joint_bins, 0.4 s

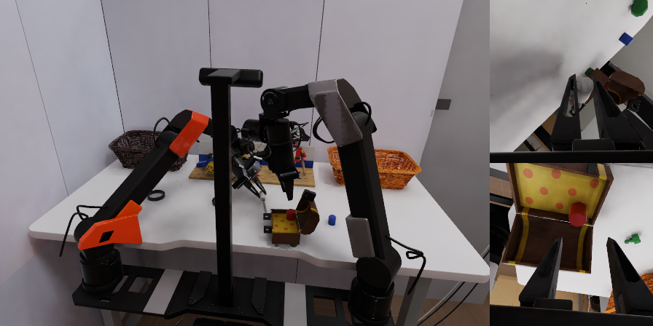R joints 56 109 -96 82 -11 -50, 175 -128 112, 7 -18 -98, 96 28 2, 45. L joints -36 141 -116 54 -52 -39, 297 -51 33, -41 -71 -58, 17 -68 71, 15. Camera -556 -117 520, 90 13 -41, 14 -99 1

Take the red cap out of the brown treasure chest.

128 130 138 121 129 126 123 128 128 128 128 128 128 0
